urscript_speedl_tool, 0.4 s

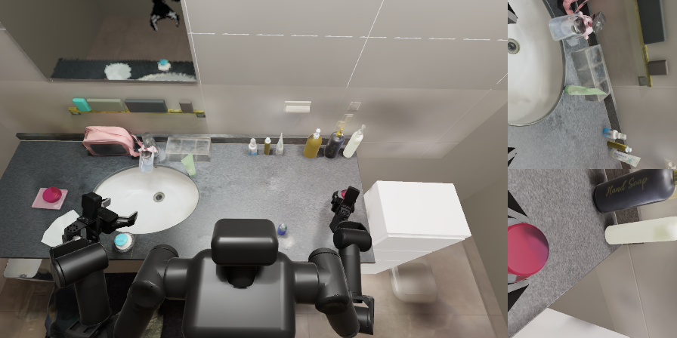R 437 1167 508, 36 55 75, 90 0 -44, 56. L -434 937 365, 34 58 74, 91 1 -42, 107. Camera 1235, 2 87 48, 100 -2 0

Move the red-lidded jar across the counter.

speedl(in_tool([0.007, 0.001, -0.025, 0.00, 0.00, 0.00]), a=5) # right
rq_move(157) # right
speedl(in_tool([0.000, 0.000, 0.000, 0.00, 0.00, 0.00]), a=5) # left
rq_move(0) # left
